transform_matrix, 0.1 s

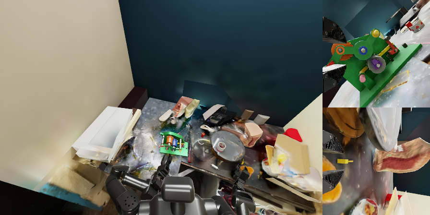R 328 -633 39, 74 -61 -28, -62 -78 6, 30. L 384 17 152, 92 -33 -21, 9 71 -70, 40. Camera -75 76 1192, 70 -1 -71, -2 -100 0
right matrix: 0.258 -0.624 0.738 0.328 -0.129 -0.779 -0.614 -0.633 0.957 0.063 -0.282 0.039; gripper: 0.030
left matrix: -0.385 0.094 0.918 0.384 -0.624 0.706 -0.334 0.017 -0.680 -0.702 -0.213 0.152; gripper: 0.040

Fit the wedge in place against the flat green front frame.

right matrix: 0.257 -0.628 0.735 0.328 -0.132 -0.776 -0.617 -0.633 0.957 0.062 -0.282 0.034; gripper: 0.032
left matrix: -0.385 0.093 0.918 0.384 -0.624 0.707 -0.333 0.017 -0.680 -0.701 -0.214 0.153; gripper: 0.041
